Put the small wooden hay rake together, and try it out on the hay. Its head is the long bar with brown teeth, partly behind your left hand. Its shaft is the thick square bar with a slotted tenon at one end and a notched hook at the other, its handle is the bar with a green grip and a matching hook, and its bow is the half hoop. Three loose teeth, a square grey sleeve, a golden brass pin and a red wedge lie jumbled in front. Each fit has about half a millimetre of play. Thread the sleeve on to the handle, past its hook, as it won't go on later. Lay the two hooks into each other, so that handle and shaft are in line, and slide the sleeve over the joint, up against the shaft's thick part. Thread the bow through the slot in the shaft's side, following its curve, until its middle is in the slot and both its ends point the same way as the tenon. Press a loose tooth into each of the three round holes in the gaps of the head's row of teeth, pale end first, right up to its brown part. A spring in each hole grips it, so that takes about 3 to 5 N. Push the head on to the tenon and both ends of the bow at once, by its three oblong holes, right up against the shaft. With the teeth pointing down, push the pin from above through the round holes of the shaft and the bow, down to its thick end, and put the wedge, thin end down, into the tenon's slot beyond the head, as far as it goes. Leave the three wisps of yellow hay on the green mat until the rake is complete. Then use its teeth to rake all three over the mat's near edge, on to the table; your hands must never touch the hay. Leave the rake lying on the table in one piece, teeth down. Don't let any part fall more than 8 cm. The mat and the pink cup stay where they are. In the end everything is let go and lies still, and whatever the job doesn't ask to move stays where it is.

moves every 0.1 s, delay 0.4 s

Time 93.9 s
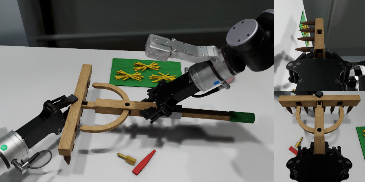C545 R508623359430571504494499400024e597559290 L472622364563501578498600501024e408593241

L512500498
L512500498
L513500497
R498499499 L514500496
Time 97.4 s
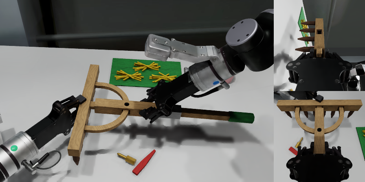C545 R507623359430571504494499400024e597559290 L476622363563501578498600501024e409594241

L509500499
L509500499
L509500499
L507500498
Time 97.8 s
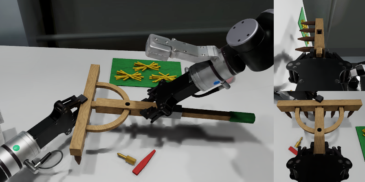C545 R508623359430571504494499400024e597559290 L477622364562501578498600501024e410594241

L505500498
L503500499
L503500499
L503500499
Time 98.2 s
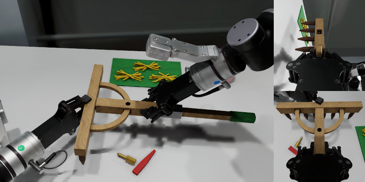C545 R508623359430571504494500400024e597559290 L479622364562501578498600501024e411595241

L503500499
L503500499
L502500499
L502500499
L502500499
L502500499
L502500499
L502500499
L502500499500501500514
L502500499500501500508
L502500499500501500506
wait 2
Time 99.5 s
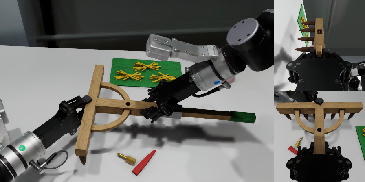C545 R508623359430571504494499400024e597559290 L479622364563501578498600500024e411595241

hold
L490501493
L480501486
R502501502 L475500484500499502500
R503502502 L476498486500499503500
R502501507 L482494489501499507500
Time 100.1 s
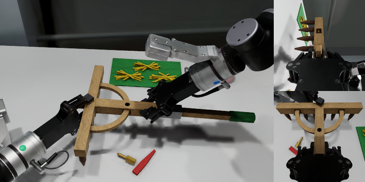C545 R507623358430571503494499400024e597559290 L479622363564501577498600501031e410594241

R501501512 L487492491502499511500
R500501515 L495488493503500515500
R500502514 L500486495503501518500
R500505510 L503483496503502519500
